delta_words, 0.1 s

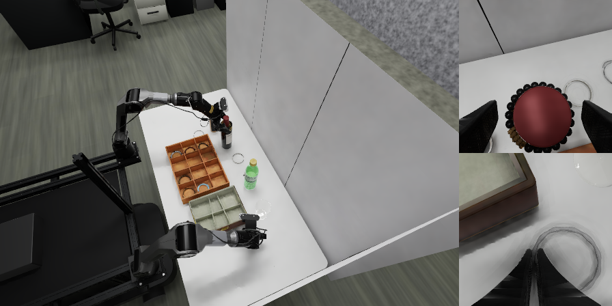R 83 1117 308, -1 93 36, 100 3 -5, 4. L -19 943 806, 58 81 7, 13 0 -99, 82. Camera 1133, 0 83 55, 100 0 0

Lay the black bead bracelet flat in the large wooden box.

R up 18 near 1 tipaway 0 close 4 L up 3 tipright 1 close 1
